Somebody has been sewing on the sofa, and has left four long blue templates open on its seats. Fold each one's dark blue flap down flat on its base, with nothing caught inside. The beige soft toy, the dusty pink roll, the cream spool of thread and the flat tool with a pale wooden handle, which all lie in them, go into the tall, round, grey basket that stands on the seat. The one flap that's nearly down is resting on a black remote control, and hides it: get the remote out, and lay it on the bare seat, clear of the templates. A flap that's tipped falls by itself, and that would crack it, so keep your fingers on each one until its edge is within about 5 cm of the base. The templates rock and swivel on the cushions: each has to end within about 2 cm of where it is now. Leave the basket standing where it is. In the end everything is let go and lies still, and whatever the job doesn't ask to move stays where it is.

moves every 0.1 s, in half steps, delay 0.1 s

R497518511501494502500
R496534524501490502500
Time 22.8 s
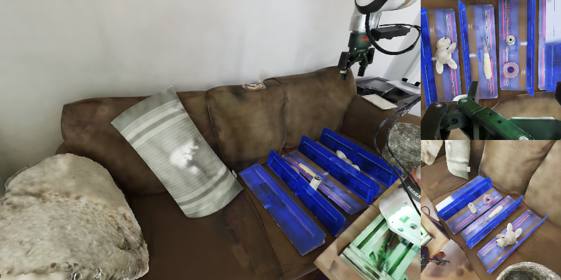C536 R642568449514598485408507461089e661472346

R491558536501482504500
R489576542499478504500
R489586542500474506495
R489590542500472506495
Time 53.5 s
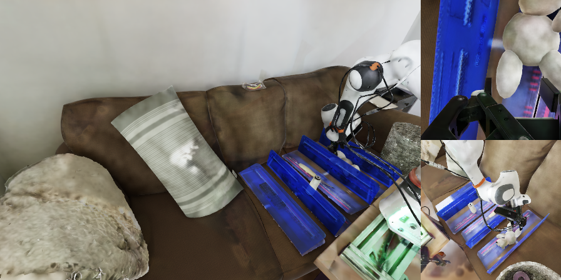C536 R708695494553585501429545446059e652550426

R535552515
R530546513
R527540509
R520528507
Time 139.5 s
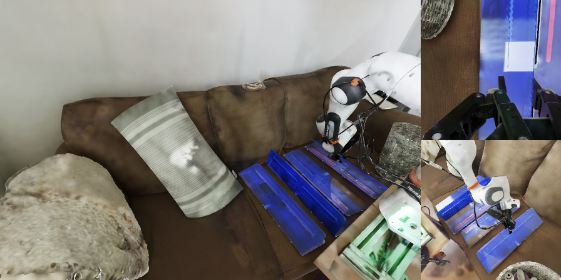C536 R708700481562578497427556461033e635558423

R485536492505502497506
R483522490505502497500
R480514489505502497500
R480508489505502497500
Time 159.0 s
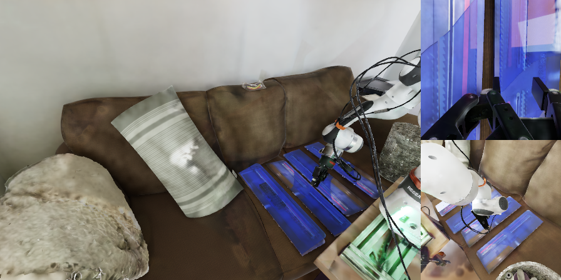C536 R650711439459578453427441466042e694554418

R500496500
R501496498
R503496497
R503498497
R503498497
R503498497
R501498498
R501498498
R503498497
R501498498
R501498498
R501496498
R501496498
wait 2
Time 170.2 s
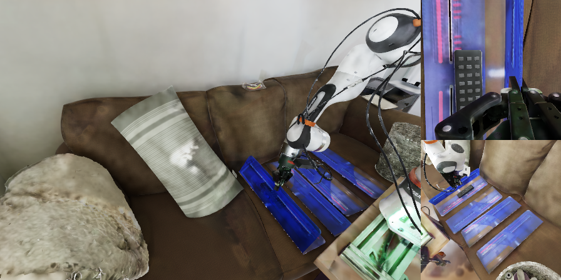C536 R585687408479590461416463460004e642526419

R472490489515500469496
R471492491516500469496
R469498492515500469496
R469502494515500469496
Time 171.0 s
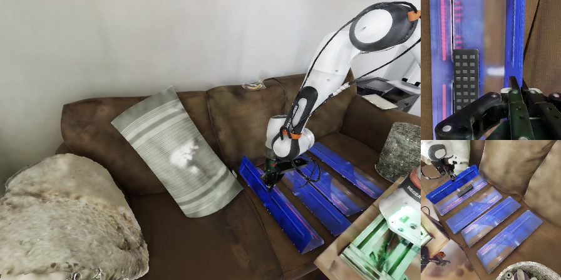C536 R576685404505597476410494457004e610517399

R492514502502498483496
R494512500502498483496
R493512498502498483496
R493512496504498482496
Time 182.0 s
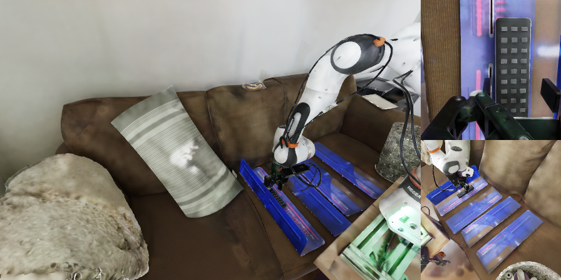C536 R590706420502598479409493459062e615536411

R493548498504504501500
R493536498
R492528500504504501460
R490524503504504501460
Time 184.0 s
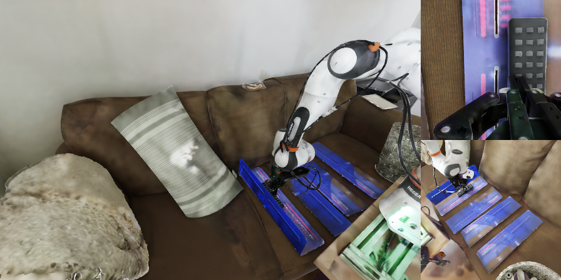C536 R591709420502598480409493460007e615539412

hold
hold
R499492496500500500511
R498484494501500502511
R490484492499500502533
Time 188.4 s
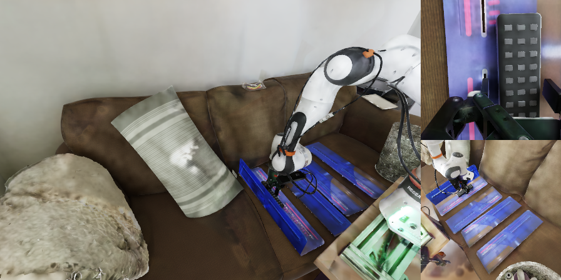C536 R587714419499598479408491461066e614545413

R499490496501498502489
R499490496500498500460
R499494496500500500460
R501496496500500500460
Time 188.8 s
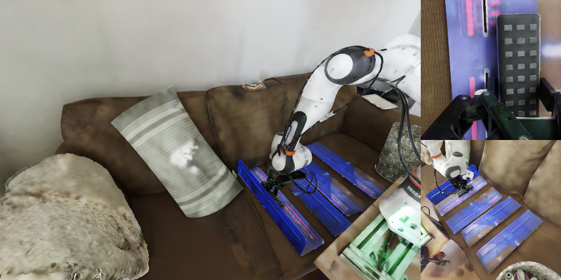C536 R587713419499598479409491460050e614544412

R503498497500500500460
R504498499500500500460
R504498499500500500460
hold
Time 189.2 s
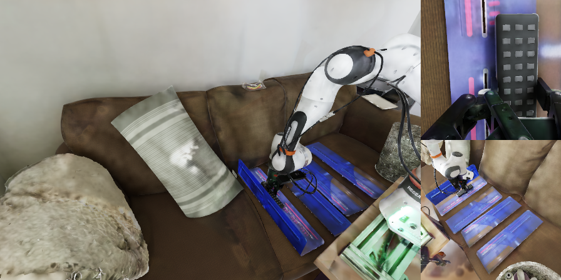C536 R587713418499598479409490460047e614544412

hold
hold
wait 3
R501482498
R505466495
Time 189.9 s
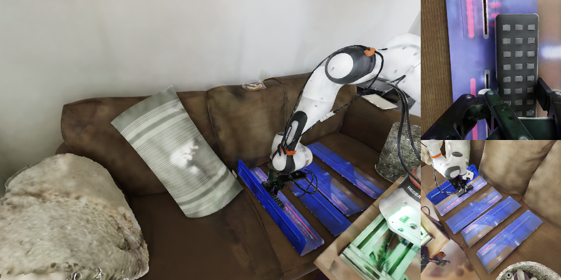C536 R587713418499598479409490460047e615543413

R507432496
R508404498
R507386502
R507378502
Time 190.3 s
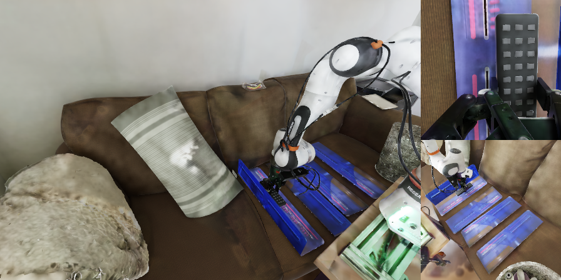C536 R587705419498598480409490460047e616536412

R505388503
R503402503
R499424504
R498442507
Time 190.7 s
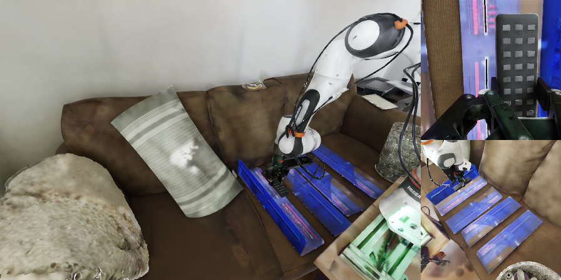C536 R587690421498598481409490460047e619523409

R497466503
R498482499
R499494496
R499498496
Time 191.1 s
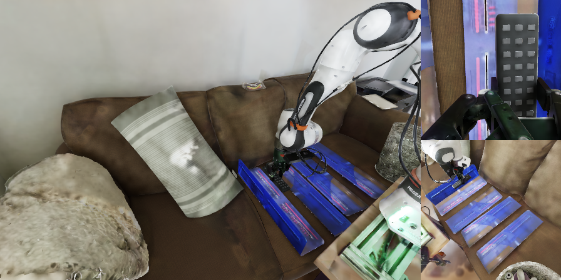C536 R587684422498598481409490459047e621517407

R497500497
R496498499
R494498500
R495498503
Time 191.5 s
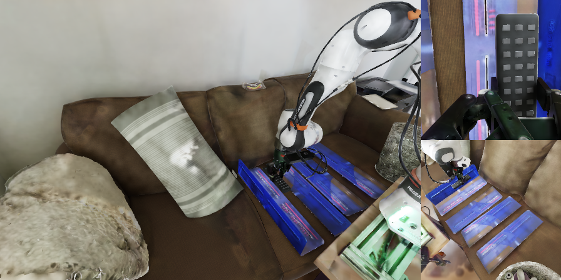C536 R588684421499598480409490459047e621517407

R495500505
R495500505
R497502503
hold
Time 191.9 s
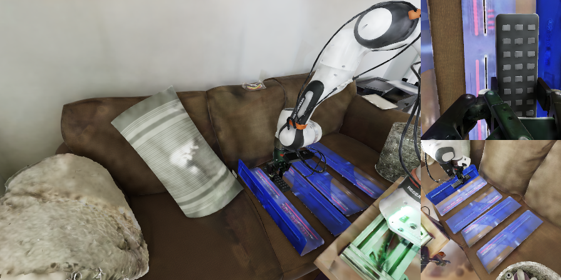C536 R587684421499598479409490460047e621517407

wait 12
R500476494
R501448487
R488420472
R480394456
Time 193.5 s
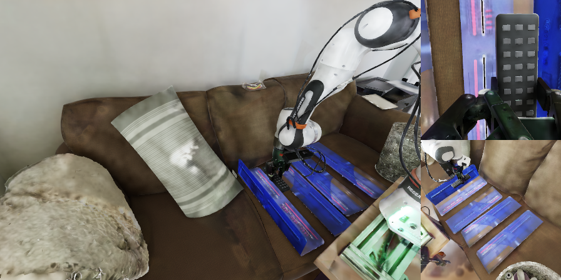C536 R586683421498598479409490460047e621515406

R467398440501500498490
R459412430
R453442424503500495490
R450466420503500495490
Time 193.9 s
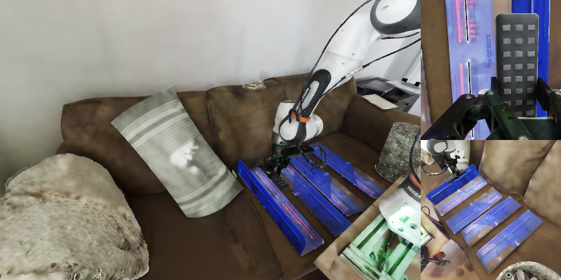C536 R579672414498598479409490460047e620507399

R448484423
R447492427503500497490
R447498433
R444502436506500498490
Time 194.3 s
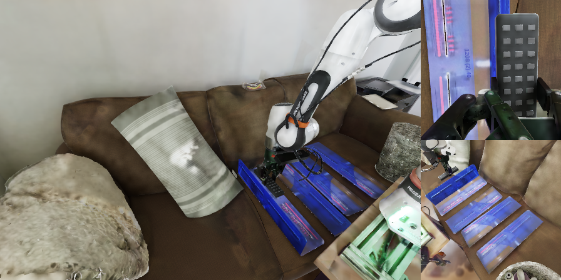C536 R570670401501598479409492460047e614505392

R443512441
R440520446506502498490
R441534451
R443544457
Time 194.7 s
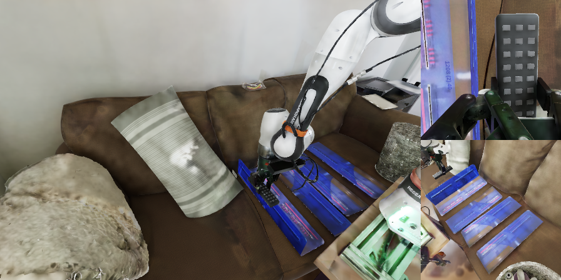C536 R561671390502598479409493459047e607506386

R447556464
R448564468506500500490
R453574473
R456580475
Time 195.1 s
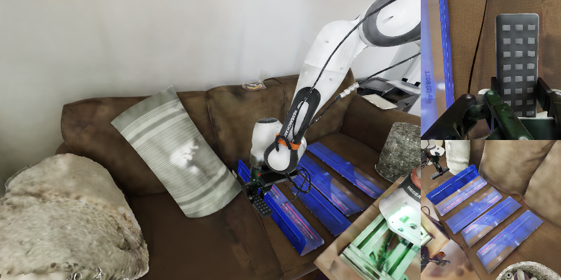C536 R554677381503598480409495459047e600512383

R462586481
R465592487
R472598495
R477602500
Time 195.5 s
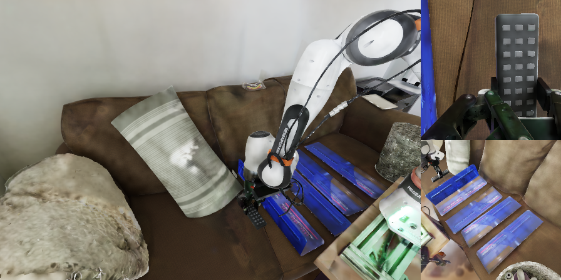C536 R550688376504598480409495459047e593522381

R483578505
R488572507
R489564511
R489558511
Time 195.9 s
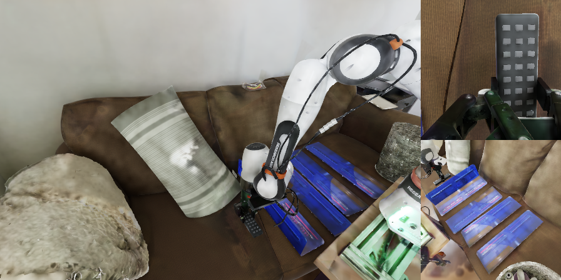C536 R548699374504598480409495459047e589533381

R492552510
R496546509
R498540509
R499530511
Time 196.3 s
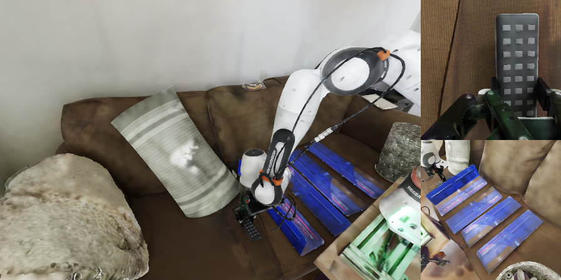C536 R548706374504598480409495460047e587539382

R499526511
R501522512
R503522510504498501490
R503524510504498501490
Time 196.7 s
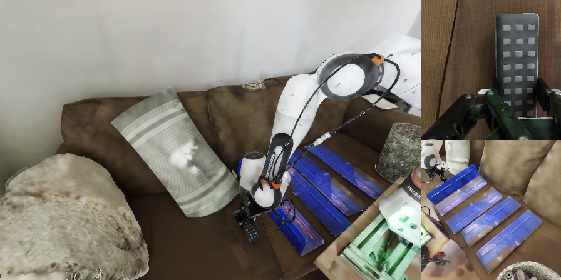C536 R549709374504598480408495460047e587542382

R503522510505498503490
R501516510507498502490
R499512513507498502490
R499508513505496503490
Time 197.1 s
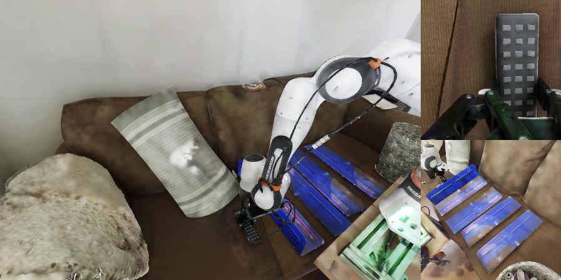C536 R549711374504598480408495460047e587544382

R497504511505498503490
R499504511
R500504508
R502504506
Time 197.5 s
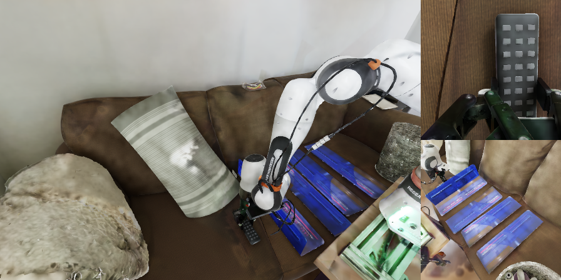C536 R549712375503598481408495460047e586545381

hold
hold
hold
hold
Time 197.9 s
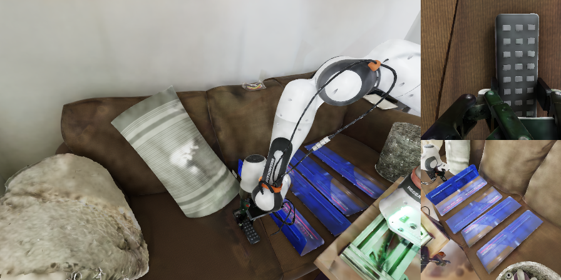C536 R549712375503598482409495460047e586545381

R500500500500500500521
R500500500499500498521
R500500500499500498521
R500500500500500500515
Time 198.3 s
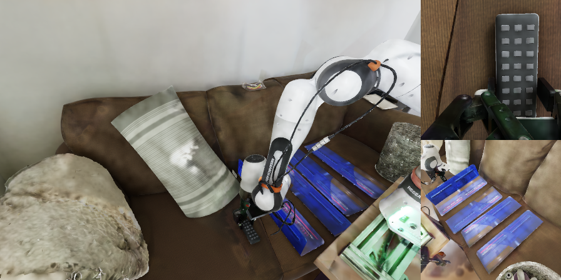C536 R549712375503598482409495459058e586545381

R499500498500500500505
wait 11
R508474498
R513450494
R515404496499500496500
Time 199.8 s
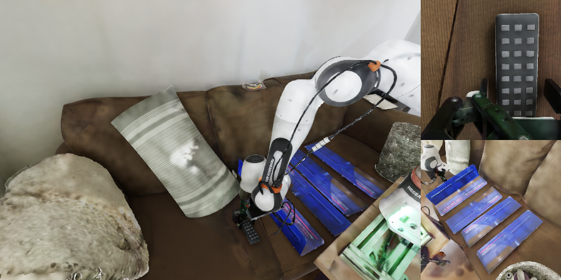C536 R549712375503598482409495459068e586544380

R516360498500498494500
R516326504499498488492
R519354501499498488492
R524348506500500484494
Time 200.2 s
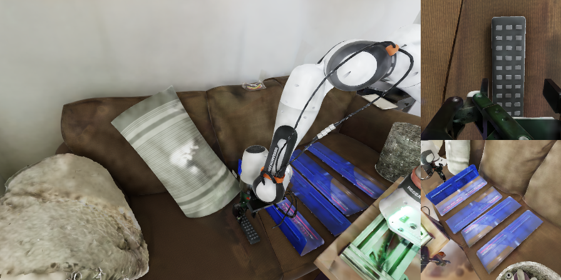C536 R547698376504598482409496458063e588532379

R534352520501500481495
R542348534501500479495
R549362553501500481490
R556380564502500483495
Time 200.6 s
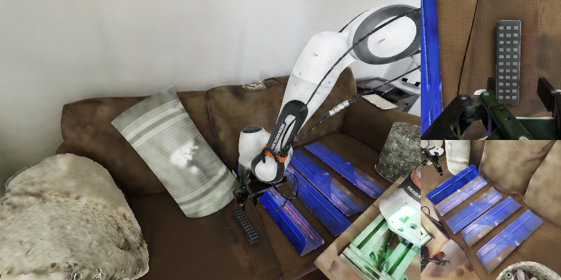C536 R548680380511598482410502457054e593516375

R567412573502500483492
R572440576502498483500
R575468579500496485493
R572486574499496488500
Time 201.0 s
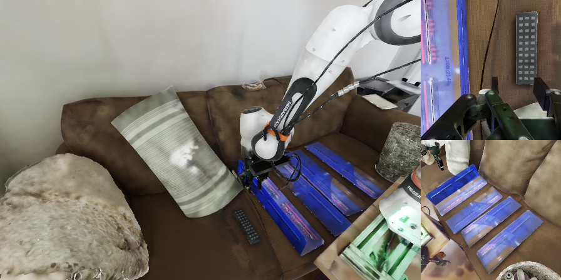C536 R554668391517597483409509459046e599507374

R559494557499496490500
R549504543500496492500
R542512532500494494500
R538518525498494494500
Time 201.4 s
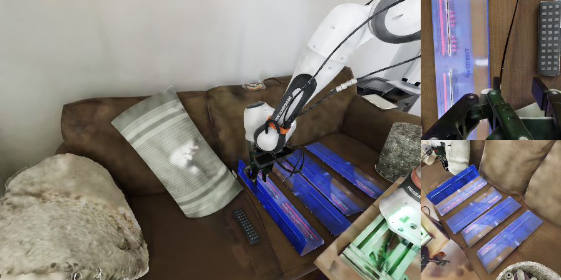C536 R561668400520597484409512460042e601506377

R535520524498494494500
R528516521498496494500
R524516519
R518516514
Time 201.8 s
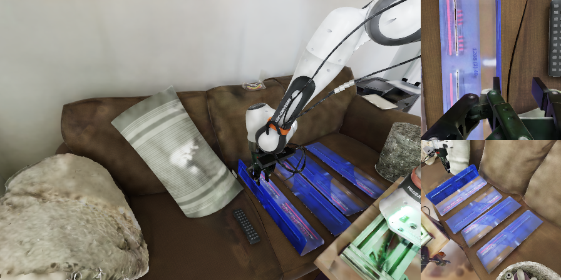C536 R565670402522596483410514459042e601508379

R517518510
R517520510
R517522510
R515518510
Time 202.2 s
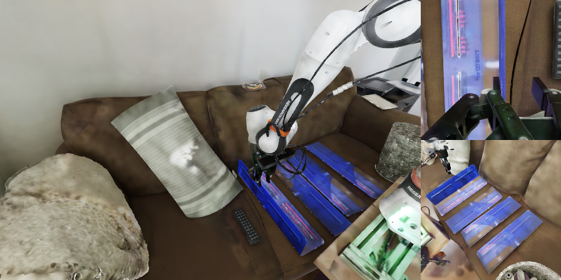C536 R566672402523596483410514459042e600509379

R511512511
R509508512
R507504512
R506504513
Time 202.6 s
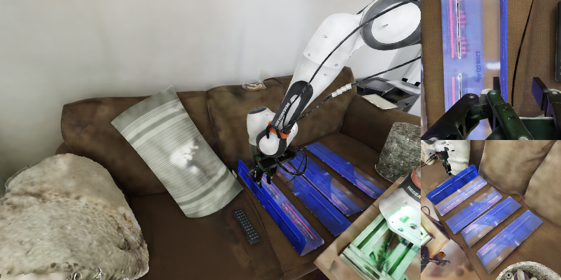C536 R567674402523596483410515459042e600510380

R507504512
R505504511
R503502505
hold
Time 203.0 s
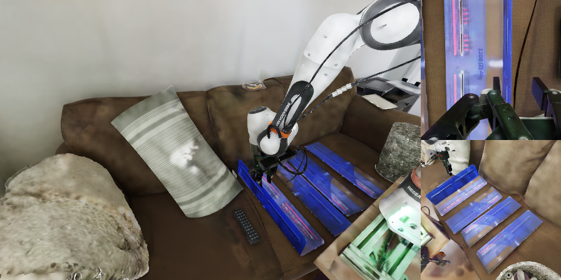C536 R568674404524596484411515458042e600510381

R497500497
R497500495
R497500497
hold
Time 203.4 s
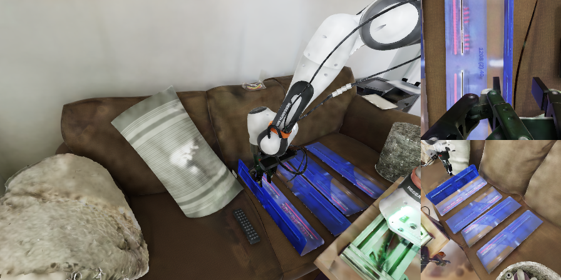C536 R568674404524596484411515457042e600510381

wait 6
R499514498
R501528498
R503544497
R505554497
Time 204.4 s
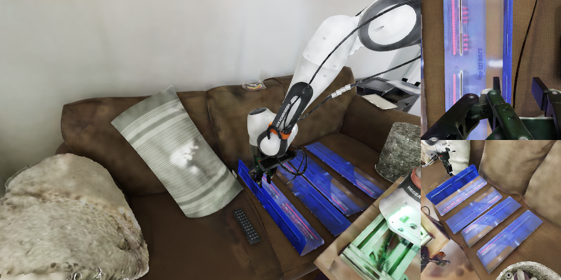C536 R568676403524596484411515457042e599512382

R509558494
R511556493
R512548493
R514540490
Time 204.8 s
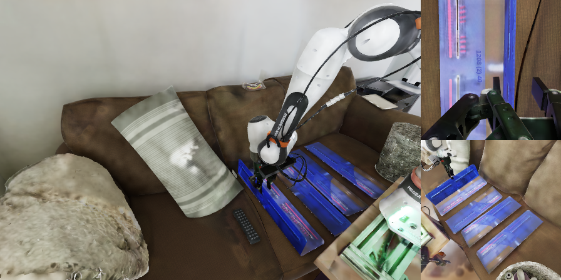C536 R570684402524596484411515457042e597517383

R509524494500500500460
R505512497500500500460
R500502500500500500460
R499498502500500500471
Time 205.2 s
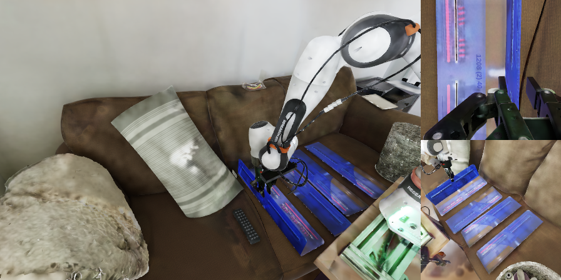C536 R572688401524596483411515457024e595521384

R499498502500500500482
R501498502500500500492
hold
hold
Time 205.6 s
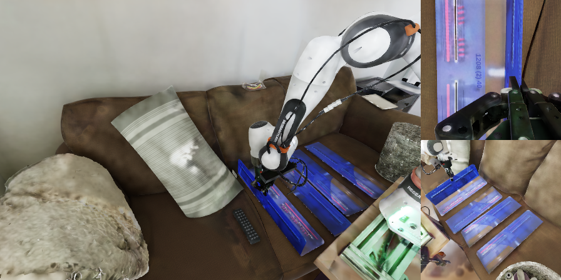C536 R571688401524596484411515457004e596521385

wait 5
R508492500498500507496
R517484502494500516496
R526482503490500523496
R532478504487500528496
R536482505485502529496
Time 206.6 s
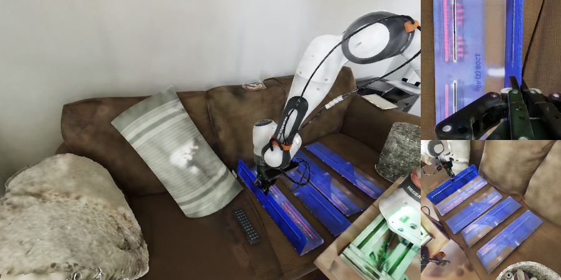C536 R573688402518597481411508456004e600520389

R536484505485502529496
R534488503485502531496
R532492502485500531496
R529498500487500530496
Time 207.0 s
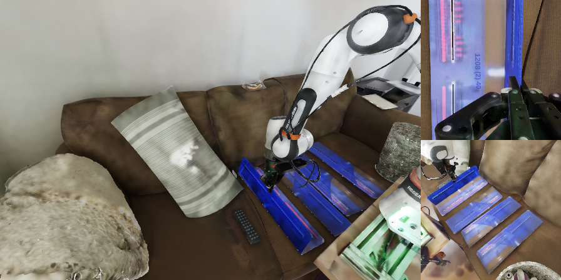C536 R578687405503596473411491456004e613519402

R525506500487500530496
R523510500487502528496
R519512501487502528496
R517514502485500529496
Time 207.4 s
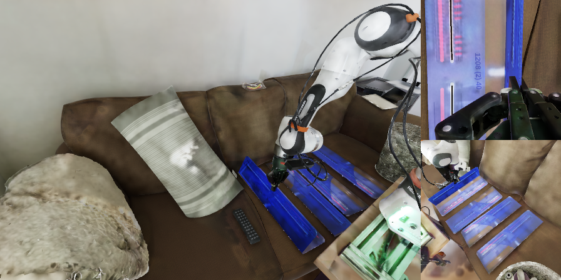C536 R582687407489594467413475457004e629522413

R515516502485500531496
R513518501487500528496
R510516499488500526496
R504514499489498522496
